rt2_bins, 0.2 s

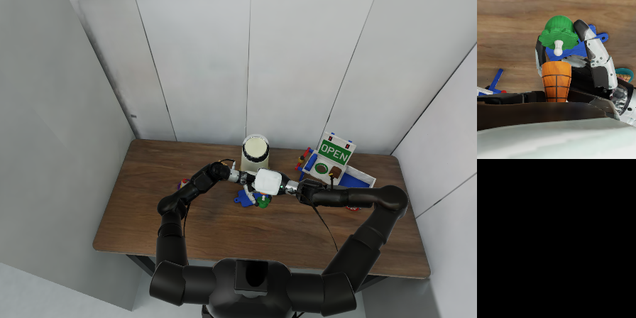R 416 -44 202, 46 -1 -89, -3 100 -3, 26, tips -42 132 169, -41 182 164, -32 123 100, -54 126 97, -74 129 93. L 369 -42 129, -87 -41 -27, 47 -86 -21, 47, tips 12 120 181, 13 189 175, 16 127 110, 35 129 106, 53 131 102. Camera -137 25 1165, 57 4 -82, 6 -100 0

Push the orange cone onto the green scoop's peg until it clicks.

0 126 128 126 133 125 124 255 128 128 128 128 128 128 128 128 128 128 128 128 128 128 128 128 128 128 128 128 128 255 128 128 128 128 128 128 128 128 128 128 128 128 128 128 128
